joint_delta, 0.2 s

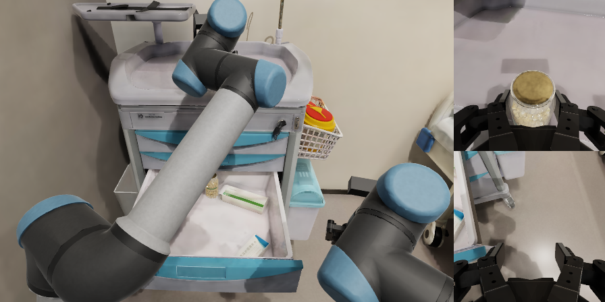R joints -224 -137 109 -84 -78 -27, 283 -267 771, 41 -11 -91, -26 -97 0, 60. L joints -218 -69 37 -96 -50 -39, 712 63 1005, 77 21 -60, 26 -97 0, 47. Camera -104 -12 1270, 83 3 -56, 3 -100 0

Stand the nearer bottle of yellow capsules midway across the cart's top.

R500500500500500500499 L501499507494499501460
